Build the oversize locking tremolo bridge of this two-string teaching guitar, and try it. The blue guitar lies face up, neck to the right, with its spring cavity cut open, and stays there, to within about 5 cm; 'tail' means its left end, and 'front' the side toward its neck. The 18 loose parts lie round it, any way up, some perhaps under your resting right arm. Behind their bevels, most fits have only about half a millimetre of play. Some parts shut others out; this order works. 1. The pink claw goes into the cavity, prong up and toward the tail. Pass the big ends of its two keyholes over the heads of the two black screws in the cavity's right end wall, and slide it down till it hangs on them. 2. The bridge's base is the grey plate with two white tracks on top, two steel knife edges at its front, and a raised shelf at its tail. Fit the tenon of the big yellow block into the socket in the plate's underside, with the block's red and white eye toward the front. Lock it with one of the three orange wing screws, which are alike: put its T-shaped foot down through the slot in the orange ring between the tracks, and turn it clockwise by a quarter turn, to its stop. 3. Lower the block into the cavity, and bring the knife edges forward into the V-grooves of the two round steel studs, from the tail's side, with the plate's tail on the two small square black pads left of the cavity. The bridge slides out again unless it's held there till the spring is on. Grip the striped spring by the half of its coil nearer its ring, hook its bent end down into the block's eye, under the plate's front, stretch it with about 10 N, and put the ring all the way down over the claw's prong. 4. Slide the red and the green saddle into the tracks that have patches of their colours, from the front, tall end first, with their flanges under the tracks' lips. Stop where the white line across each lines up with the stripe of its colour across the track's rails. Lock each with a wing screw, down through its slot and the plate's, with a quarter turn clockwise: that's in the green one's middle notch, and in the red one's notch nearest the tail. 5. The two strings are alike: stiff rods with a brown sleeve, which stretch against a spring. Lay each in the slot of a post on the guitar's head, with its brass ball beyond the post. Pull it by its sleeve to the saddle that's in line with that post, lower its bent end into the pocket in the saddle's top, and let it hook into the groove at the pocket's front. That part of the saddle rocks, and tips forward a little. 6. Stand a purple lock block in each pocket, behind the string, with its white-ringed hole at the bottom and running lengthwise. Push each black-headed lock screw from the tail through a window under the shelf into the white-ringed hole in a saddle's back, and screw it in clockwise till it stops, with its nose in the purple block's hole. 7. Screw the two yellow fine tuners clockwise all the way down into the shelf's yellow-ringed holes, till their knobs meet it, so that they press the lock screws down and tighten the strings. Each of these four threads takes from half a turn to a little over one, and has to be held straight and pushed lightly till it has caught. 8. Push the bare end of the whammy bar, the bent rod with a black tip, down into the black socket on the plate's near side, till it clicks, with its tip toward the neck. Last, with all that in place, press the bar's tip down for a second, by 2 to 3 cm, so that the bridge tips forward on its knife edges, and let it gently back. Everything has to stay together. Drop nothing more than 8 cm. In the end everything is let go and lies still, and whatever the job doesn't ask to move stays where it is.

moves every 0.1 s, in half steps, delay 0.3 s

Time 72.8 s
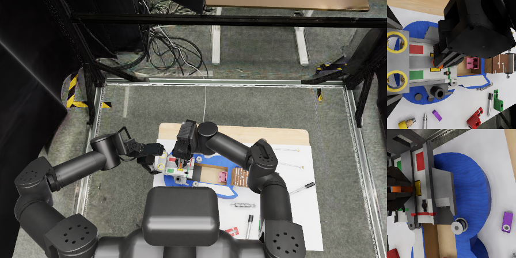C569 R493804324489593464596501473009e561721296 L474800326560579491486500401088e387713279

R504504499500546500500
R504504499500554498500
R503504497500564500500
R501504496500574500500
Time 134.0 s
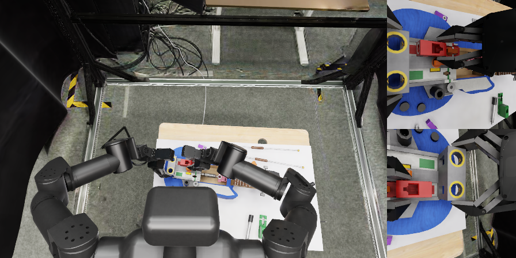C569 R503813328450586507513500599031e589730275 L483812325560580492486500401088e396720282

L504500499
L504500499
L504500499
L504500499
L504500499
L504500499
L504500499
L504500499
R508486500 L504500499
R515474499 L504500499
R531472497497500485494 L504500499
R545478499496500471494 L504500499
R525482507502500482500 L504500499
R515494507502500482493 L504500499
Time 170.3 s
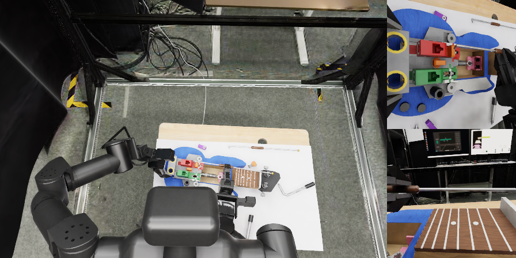C569 R545807324513533594492594468012e576746216 L484812325560580492486500401088e396720282

R473502500
R475500501
R478500499
R484502499
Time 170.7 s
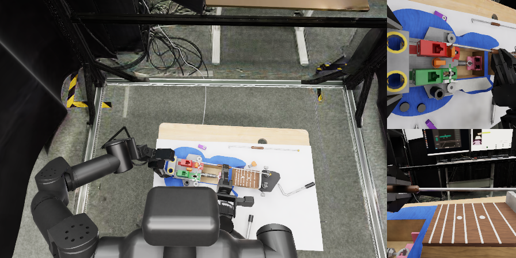C569 R542808324512535593490594466012e574746217 L484812325560580492486500401088e396720282

R484502499
R480500500
R476500499
R476500499
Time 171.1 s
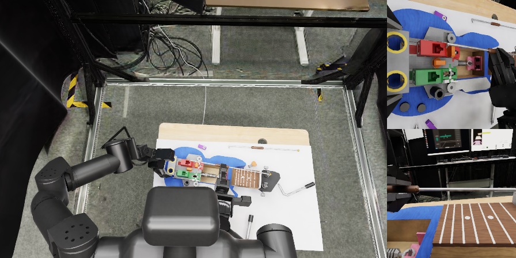C569 R540808324513535593491594466012e572747217 L484812325560580492486500401088e396720282

R480500500
R484500499
R486500497
R488500497
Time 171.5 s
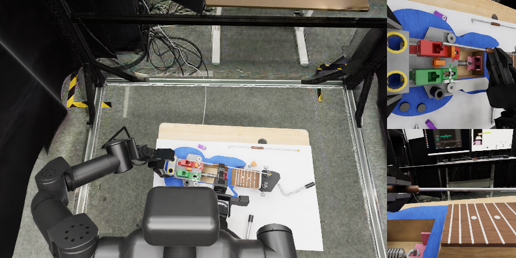C569 R538808325513535593491594466012e571748218 L484812325560580492486500401088e396720282

R488500497
R488500497
R488500497
R488500497
R484502497
R481502494496496501490
R479508493494496499490
R481510494497496497490
R487512495
R493512496498496498490
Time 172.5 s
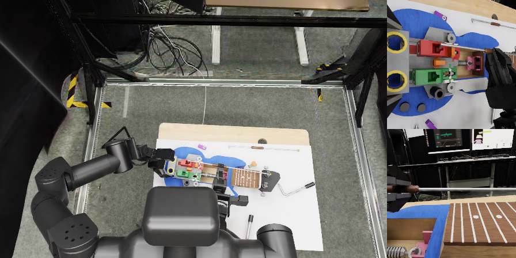C569 R538809324513536592492593464012e570748218 L484812325560580492486500401088e396720282

R491508496
R495504497
R499502496e515498507
R501502496e517498508
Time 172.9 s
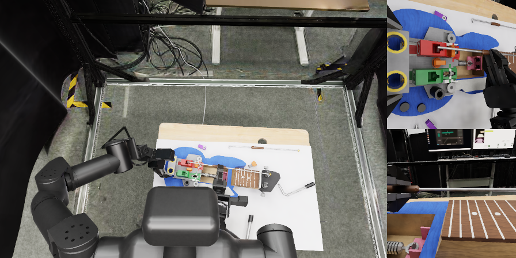C569 R538811324513537592495593464012e571748219 L484812325560580492486500401088e396720282

R497502497
R495504497
R493504496
R493504496
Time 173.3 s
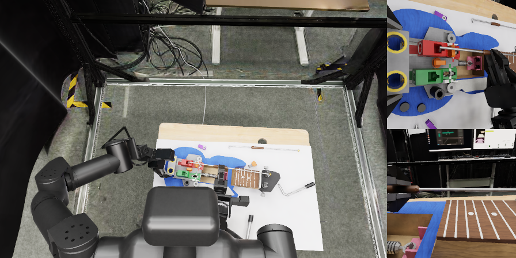C569 R539810324513536592495593464012e572748220 L484812325560580492486500401088e396720282

R493504496
R493504496
R493504496
R493502496
R493502496498498500514
R495504497498498500508
R495504497500500500506
hold
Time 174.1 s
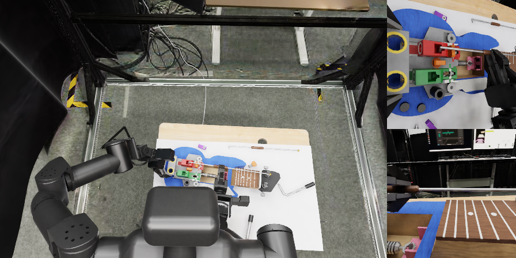C569 R539810324513537592495593464013e572748220 L484812325560580492486500401088e396720282

hold
R504500499
R504500499
R504500499
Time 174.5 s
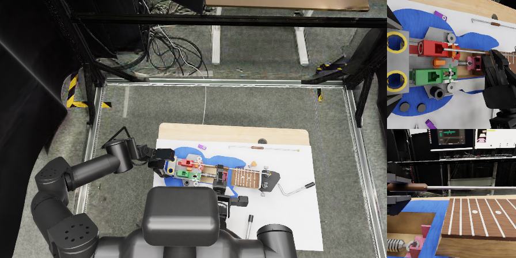C569 R538811323512537592495593464020e572748220 L484812325560580492486500401088e396720282

R504500499
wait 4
R497492483
R495486466
R500480453490498500500
R509472449482496498500
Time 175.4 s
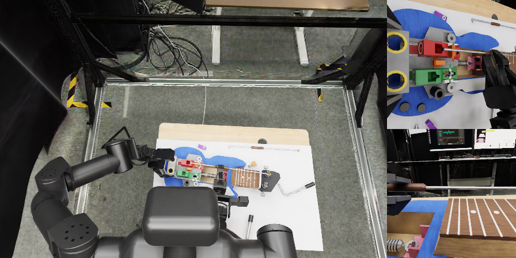C569 R538810323513536592495593464020e573747219 L484812325560580492486500401088e396720282

R532466486469494493500
R531478507470496496500
R543464536473494494500
R532478521473494494500
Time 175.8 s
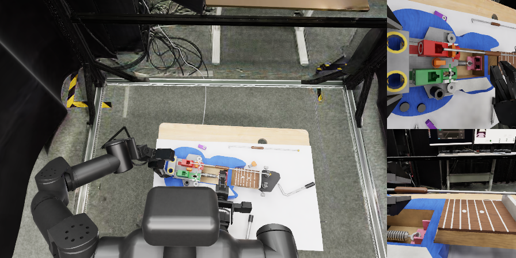C569 R541807313512551585498586448020e580745217 L484812325560580492486500401088e396720282

R550460542470494489500e554480554
R530478523471494494500e535486538
R556458545467494491500
R571480540442490492524
